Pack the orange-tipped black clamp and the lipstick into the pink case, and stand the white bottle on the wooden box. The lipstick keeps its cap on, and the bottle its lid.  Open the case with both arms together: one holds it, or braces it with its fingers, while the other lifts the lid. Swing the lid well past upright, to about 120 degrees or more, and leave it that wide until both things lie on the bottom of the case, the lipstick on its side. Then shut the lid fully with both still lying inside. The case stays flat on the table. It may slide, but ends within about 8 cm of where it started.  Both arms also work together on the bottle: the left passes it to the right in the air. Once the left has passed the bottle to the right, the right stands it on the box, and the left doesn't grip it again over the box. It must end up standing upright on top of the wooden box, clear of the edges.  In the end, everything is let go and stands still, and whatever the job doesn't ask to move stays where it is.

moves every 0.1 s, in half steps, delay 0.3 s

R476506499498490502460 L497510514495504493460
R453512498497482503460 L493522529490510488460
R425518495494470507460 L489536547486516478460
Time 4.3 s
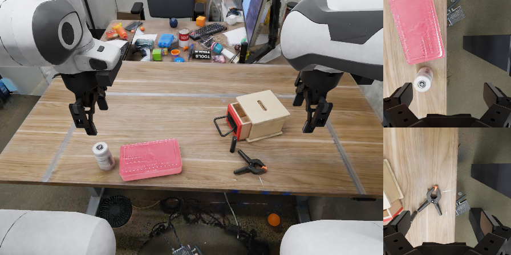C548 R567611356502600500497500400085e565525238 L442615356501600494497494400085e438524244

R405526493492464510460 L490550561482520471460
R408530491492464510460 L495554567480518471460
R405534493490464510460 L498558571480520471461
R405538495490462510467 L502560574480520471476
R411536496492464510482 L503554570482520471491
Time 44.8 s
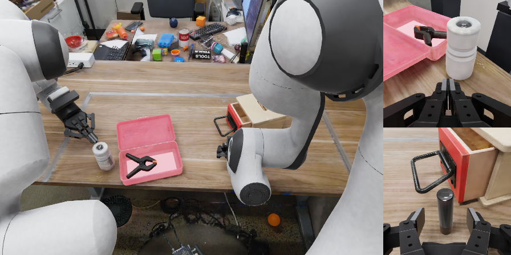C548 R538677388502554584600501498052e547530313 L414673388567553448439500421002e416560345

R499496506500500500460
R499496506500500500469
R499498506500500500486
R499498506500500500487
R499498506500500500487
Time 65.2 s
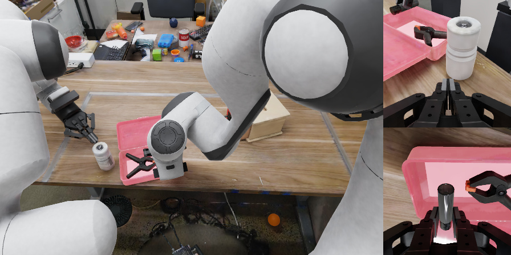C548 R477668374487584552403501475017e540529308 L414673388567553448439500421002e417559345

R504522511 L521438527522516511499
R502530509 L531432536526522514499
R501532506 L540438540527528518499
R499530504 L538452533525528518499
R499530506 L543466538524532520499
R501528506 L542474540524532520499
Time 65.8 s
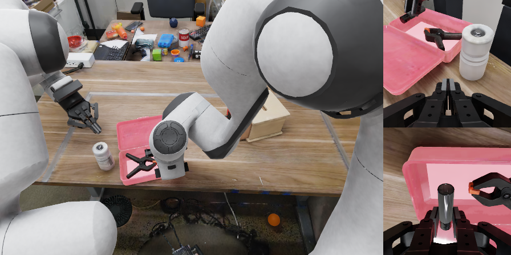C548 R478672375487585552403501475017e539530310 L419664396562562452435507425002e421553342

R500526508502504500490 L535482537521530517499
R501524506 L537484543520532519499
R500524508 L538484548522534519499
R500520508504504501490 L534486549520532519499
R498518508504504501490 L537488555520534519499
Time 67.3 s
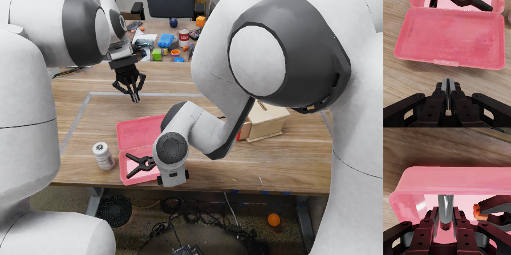C548 R478682376487585551403500475025e535536316 L449658426519592465406506466002e442547340

R497500503 L488572479502510509499
R497500503 L487570466500510508499
R497500503 L491564459501510506499
R500486500 L495544468501510506499
R501474496502502500500 L494526480501510506499
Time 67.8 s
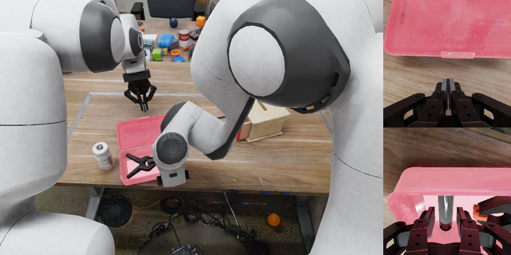C548 R478682375487585551403500475028e535536316 L453672425512594467404502472002e446550343

R501456494 L492510492501510504499
R503440497 L490502500503510505499
R505414495 L490500500503510505499
R510396490 L490500500501510504499
R510394465493502496472 L490500498501510504499
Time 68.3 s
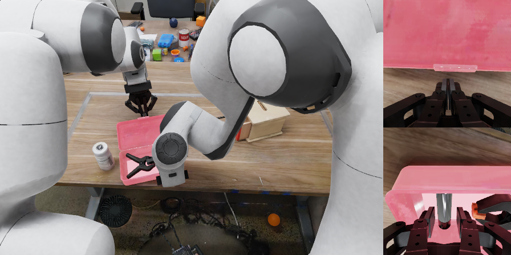C548 R477680376487585552403500476028e536534315 L454678421512593466404502472002e446550343

R507400440487502495472 L490500498501510504499
R505412423485502495473 L490500498501510504499
R499436405483500494488 L490500498501510504499
R494456392483500494500 L490500498501510504499
R491470385481500492500 L492500498501510504499
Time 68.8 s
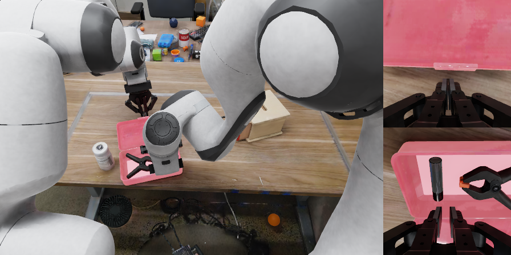C548 R474665373488587547403499476001e541528307 L454678421512594467404502472002e446550343

R503480413488500491500 L494500499501508504499
R505500421488500491499 L496498499
R508516428488502491499 L496498499
R508526430486502491499 L494498499
R508524438486502491499 L494498499
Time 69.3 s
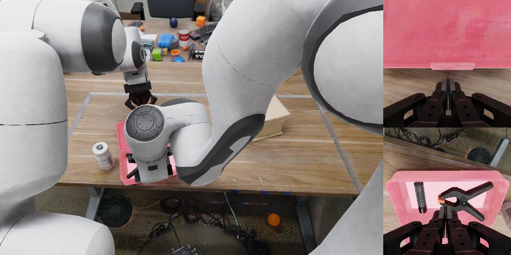C548 R468660357488592538403498475001e544524298 L453678421509594467403501475002e446550343

R510532457490502492499 L494498499
R514536474494500492499 L494498499
R515540487495502493499 L497498497
R514538491497502493499
R511532496
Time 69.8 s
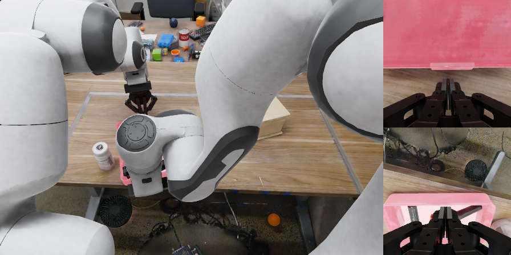C548 R467664349490594533403498475001e542524297 L453678421508594467403500476002e446550343

R506528501
R503524503
R502524502
R502522500
R502516500
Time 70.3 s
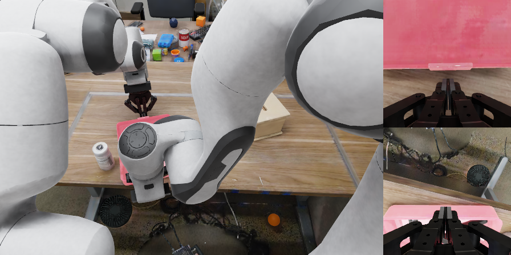C548 R469670348492595531403500475001e540526300 L453678421508594467403500476002e447550343

R502510500
R502506500
R504502501
R504502499
R504502499
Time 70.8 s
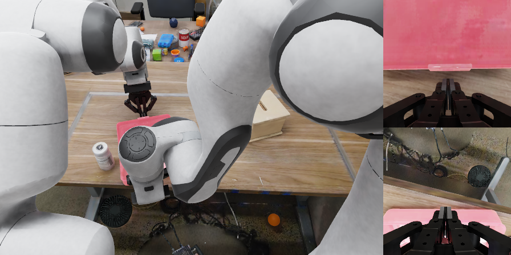C548 R469672348492595531403500476001e538527302 L453678420508594467403500476002e447550342

R504502499
R504502499
R504502499
R504502499
R504502499
R504502499
R504502499
R504502499
R498518508500500502499 L499502494
R492534517 L499502485
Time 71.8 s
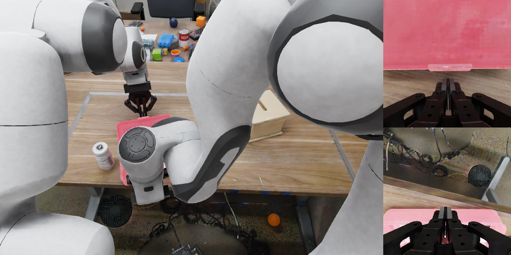C548 R469672348492595532403500476001e538527302 L453678420508594467403500476002e447550342

R488536526 L502502472
R484534533495498503499 L507500459
R484524525 L509492461
R486512515 L509484467
R490504508 L507468477
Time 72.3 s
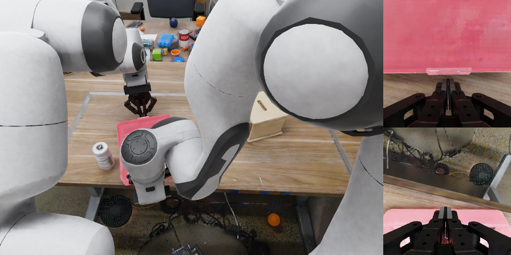C548 R469676351493594532403501477001e536529304 L453679418508594467403500476002e447549342

R493498505 L505456479
R494496507 L506440475
R494496507 L507428469
R494496507 L510416455
R494496507 L513408443494496501499
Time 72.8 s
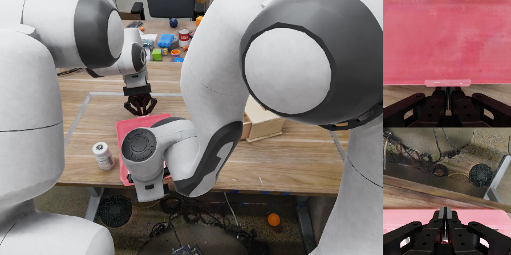C548 R468678352492595531403500477001e534531307 L454674415508595468403500477002e447544337

R494496507 L511430451494496501499
R495496505 L513436441496494501499
R497498505 L515438434496494501499
L514452440495494503499
L510448428493494503499
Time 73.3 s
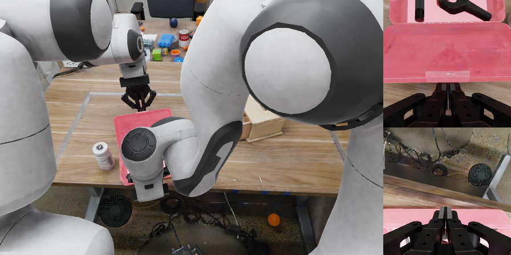C548 R467677352491595531403499476001e534531307 L455661410509595469402502478002e446536329

L507444422495496503499
L505446425495496503499
L511460414495494503499
L518474404495494503499
R501502496 L519488416495494503499
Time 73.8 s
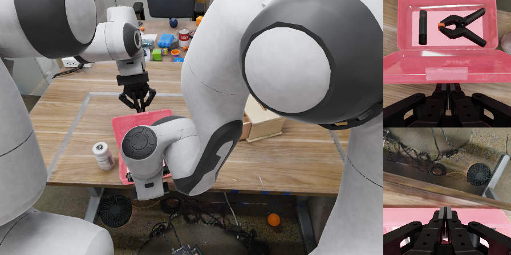C548 R467677353491595531403499475001e535531308 L457653400509594468402501478002e445529319

R501502496 L521504415
R499502496 L523518417
R499500496 L522522429
R510488476 L522534429
R522476458 L524540430502494500499
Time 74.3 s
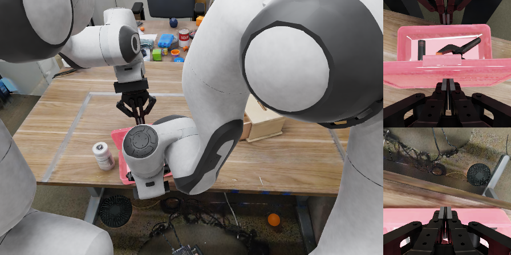C548 R467677353491595531403499475001e535531308 L459651385508594466403501478002e444523308

R528470449500502498499 L522540437502494500499
R543448446 L526540432500492500499
R553428446 L530540429500492500499
R563414449502504498499 L536540424500490498499
R559424458 L534528442501490496499
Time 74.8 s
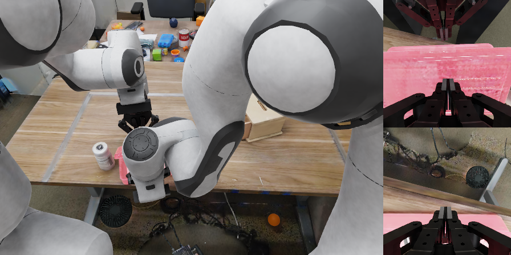C548 R468677349490595530404499474001e537529305 L461660372506594466402499479002e445522304

R570422464 L528526459501490496499
R578422471 L523526481503490497499
R586418472 L521530490503490497499
R573434475 L521522497501490496499
R555454475 L523520499499490496499
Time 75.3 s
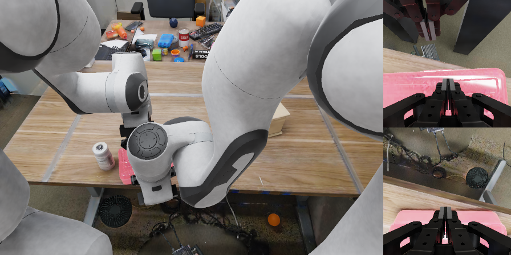C548 R474665344490595530404499473001e545522294 L463667361505594466402498480002e445521302

R540476478 L522518503498490498499
R529490480 L521484507498490498499
R522498482 L521454507497490497499
R520498484 L521454507497490497499
R518496486 L515428507498476491540
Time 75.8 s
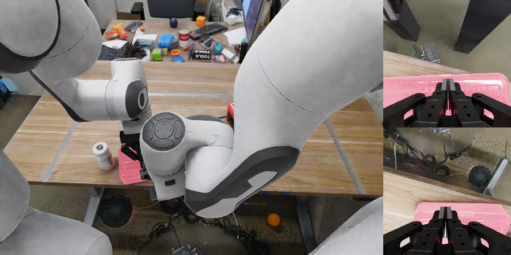C548 R481657343490594531404499473001e553519283 L463669359506594468402499479002e445521301

R518496486 L504410509499462487540
R518496486 L502420509499462487540
R518496486 L479420510497458485540
R518496484 L463424508496452483540
R518496486 L469442503495458485540
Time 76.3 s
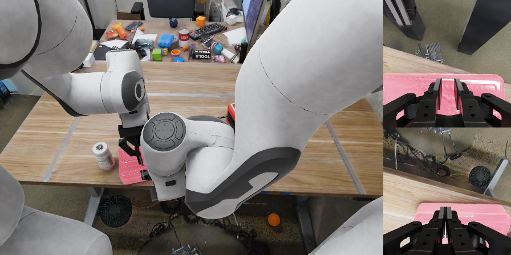C548 R481657343490594531404499473001e553518283 L463660361511594469404502470029e443519295

R513494489 L454450504495456485531
R510492490 L448456505494452482518
R508494492 L460464505493460484505
R506494493 L451468509492456482500
R506494493 L444470514490454479500
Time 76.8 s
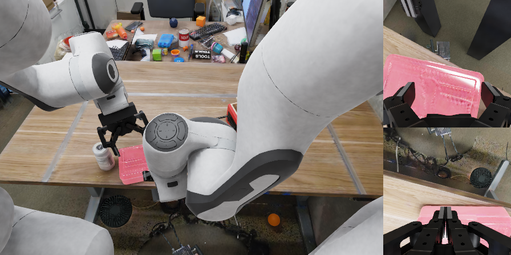C548 R483658342491595530403499474001e553518282 L454651363524593473414508450085e439518286

R506494493 L458474513492462482500
R506494493 L446478521490460479500
R506494493 L440480528491456477500
R506494493 L455482529490464479500
R506494493 L442492532488462479500
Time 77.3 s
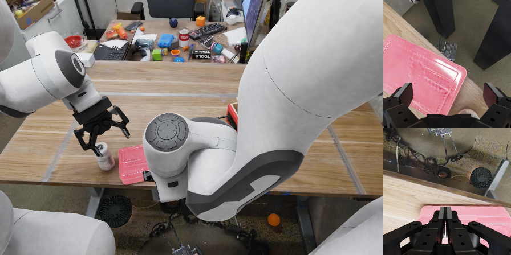C548 R483658342491595530403499474001e554518282 L441649362537590477428512431085e435518284

R503496495 L434502536487460477500
R503496497e510498502 L447506537488468479500
Re509500506 L436514539485466476500
L431520542483464474500
L444518541486470478500
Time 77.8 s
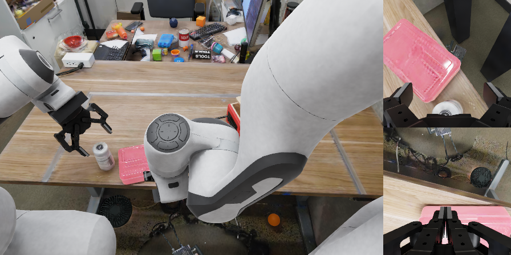C548 R483657341491595531403499475001e555518281 L430647364550585484448515416085e433518287

R505502503 L435528541485468476500
R505502505 L435534545483466474500
R505502505 L448528542487472477500
R503500505 L448542542487472477500
R503500505 L456548541487472477500
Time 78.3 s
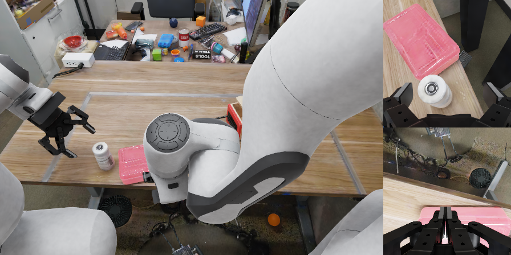C548 R483657341491595530403499475001e555518281 L419651366561578488467512406085e429521299

R503500503 L462548541487472475500
R503500503 L471538537490480479500
R503500505 L484534535492484480500
R503500505 L496530536494484482500
R503500505 L502526535496484483500
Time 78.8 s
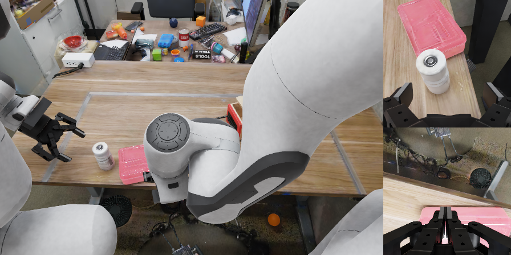C548 R483657341491595530403499475001e555518281 L411659367570571492484505401085e425526311

R503500505 L503524533496486483500
R503500505 L503520531497486485500
L501518533497486485500
L503518533497486485500
L503518533497488485500
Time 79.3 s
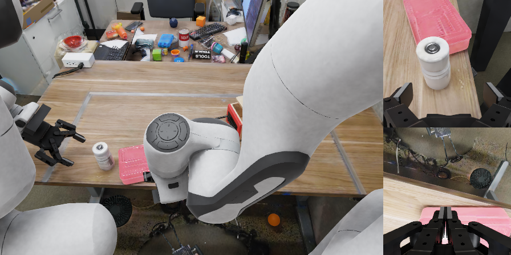C548 R483657341491595530403499475001e556518281 L411664368574567494490501400085e422531319

L503514533497488485500
L501510533499490487500
L501506533500492490500
L500502535500492490500
L500498535502494490500
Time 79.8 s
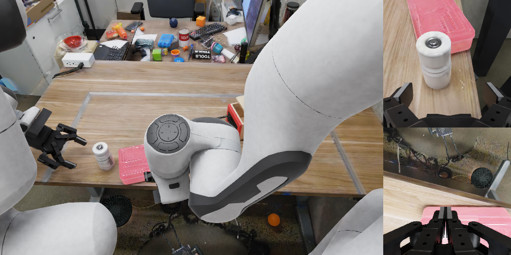C548 R484657341492595531403499475001e556518281 L411667368576565495494499400085e421533321

L500498535502494490500
L501498533502494490500
L501500533502492490500
L501500531500492490500
L501500531500492490500
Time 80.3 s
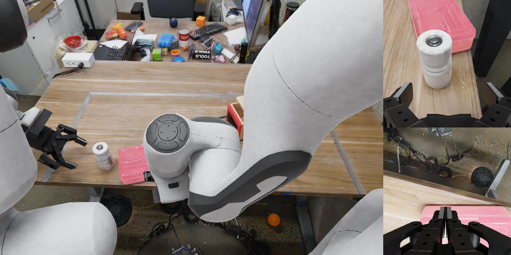C548 R483657341492595531403499475001e556518281 L411667368576565495494499400085e421533322

L501500531500494490500
L501500531500494490500
L501500531502494490500
L499500531502494490500
L499500531502494490500
L499500531502494490500
L501500531502494490500
L501500531502494490500
L498502526500494492500
L499502524499496494500
L499502522499496494500
L499500522501496494500
L500500520501496494500
L500500520501494494500
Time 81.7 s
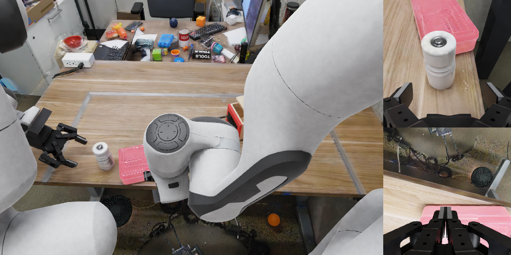C548 R483657341492595531403499475001e556518281 L411667370577564496495500400085e420534323

L500500518501494494500
L500500518501496494500
L502500519501496494500
L502500519501496494500
L502500519501496494500
L502500519501496494500
L502500519501496494500
L498502516
L497502512
L497502505
L499502504
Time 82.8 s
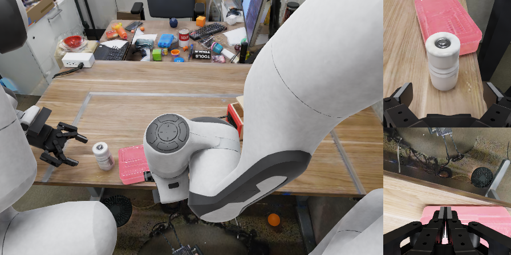C548 R484657341492595531403500475001e556518281 L411667371578562498497500400085e420534323

hold
hold
hold
hold
R502488502498508508540 L507512506
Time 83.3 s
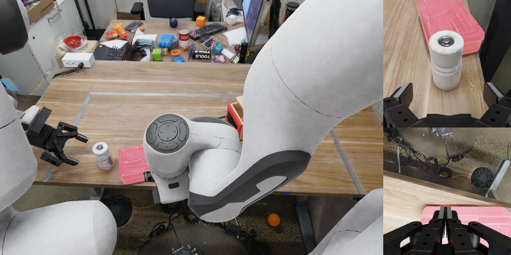C548 R483657341492595531403500475001e556518281 L411668372579562498497500400085e419535324

R505474505495514511540 L516524510500498502500
R513454513491526521540 L532536505
R522434521490536526540 L541546499
R531420525489538530540 L544550496501500506500
R542414524489540532540 L545548490503502507500
R549416517487540532530e627502455 L542542487503502507500
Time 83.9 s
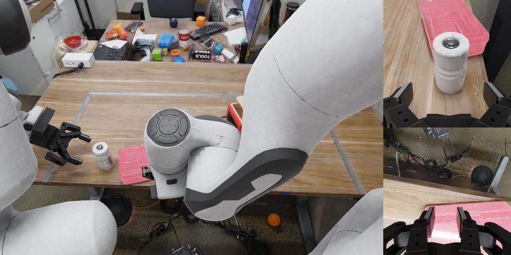C548 R483654344490595529401493487041e559518280 L415670374580560499498500400085e419537326

R552420514483540531517e634508462 L540538486503502507500
R551426509481540531500 L538534486503502507500
R544428506476542532500 L536534488502502509500
R542432505476542532500 L532530487502502509500
R539434507476542532500e616526477 L530528486502502509500
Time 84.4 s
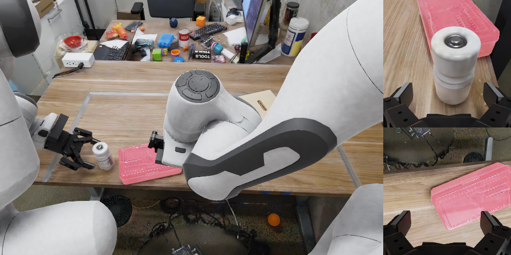C548 R490641353481595527404477515084e572518276 L422677374580560499498500400085e420539329

R539434511475542531500e613530482 L525524487503502507500
R534434514472542533500 L522522486501502506500
R531432515472542533500 L515520487500502508500
R529432517472542533500 L513518487500502508500
R527434516470542532500 L509514488502500509500
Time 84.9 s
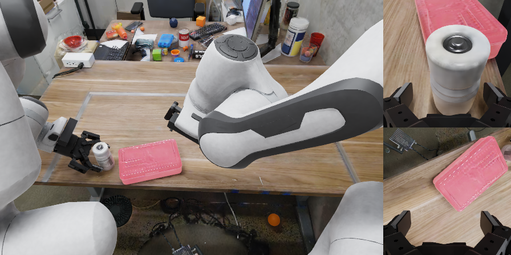C548 R498630360474594522417466544084e587520273 L427680374580560499498500400085e421540331

R529434519471540530500e567528486 L509512488502500509500
R530436521469540530500e560526489 L507510487502502509460
R530436521468540532500 L505510487502502509460
R526438522466538531500 L505508489503502507460
R524438522466538531500 L505508489503502507470
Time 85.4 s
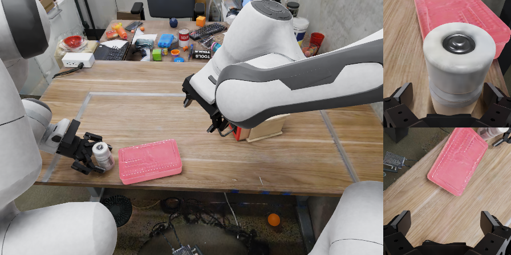C548 R506619368466592517438464570084e596523271 L428682373580560499499500400082e421540331

R523440526466538531500 L505508489503502507485
R522442528466538531500 L505508487501502506488
R522446532465538529500 L505508487500502508488
R523450536465536529500 L505508487500502508488
R515468544463536527500 L503488486501502506490
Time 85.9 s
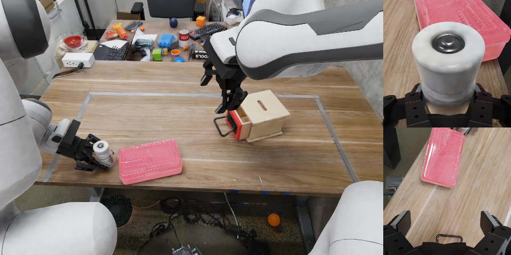C548 R513610377458590512464472589084e600525272 L428682374580560499498501400048e421540331

R509486551463536527500 L501468486499502504490
R490522543462536524500 L501440486
R474548533461536520500 L501414486
R472546516470524514500 L518392486
R475530509484514509500 L534382485495504505490
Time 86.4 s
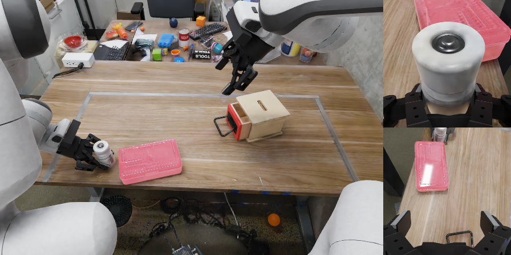C548 R519604386447585506492488599084e599525275 L428681374580560499498501400048e422539330

R481510504492508508500 L549382482495504505490
R485496503496504509500 L566396482495504505490
R487492501497504512500 L578410483495504503490
R488492499499502512500 L584424482493504503490
R486494497497502512500 L562448479493504505490
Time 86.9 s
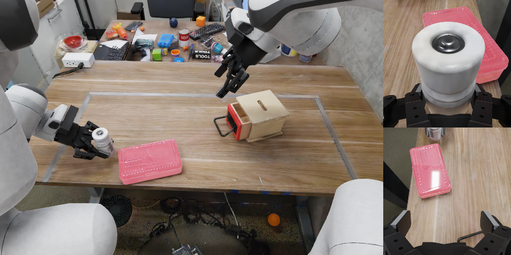C548 R517611388447585501501499600084e594523281 L433665377580560501499503400048e426531321

R486496497497502512500 L565456486495502505490
R486496497497502512500 L568458491497500505490
R486496497497502512500 L579456497496498507490
R486496497497502512500 L564462498499498506490
R486496497497502512500 L570460499499496506490
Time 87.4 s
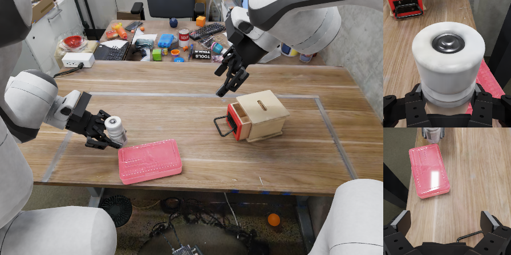C548 R517610388447584502502499600084e593523281 L446656377580559497496501400048e431525312

R488496497500500510500 L574460500499496506490
R492498498501498506500 L584460502499496506490
L564466498499496506490
L568466499499496506490
L570466499499494504490
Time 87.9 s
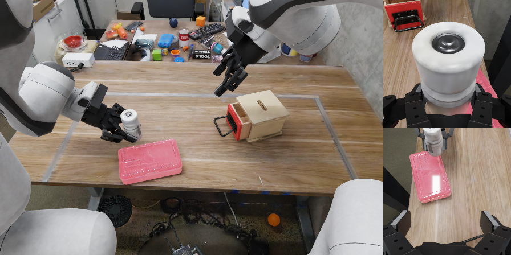C548 R516610388444583501504501600084e594523281 L459650380580560497495500400048e434523307

L582464502499494504490
L562470498499496504490
L566470498499496506490
L569468501499496506490
L581466506499494506490
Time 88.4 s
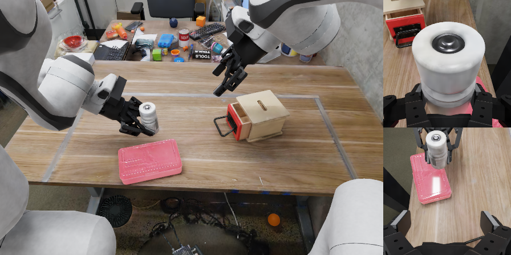C548 R515610388443582501503501600084e594523282 L473646383580560496495500400048e438522304

L563470502499496504490
L567470505501496504490
L570468510501496504490
L575468515501494504490
L563470512499496504490
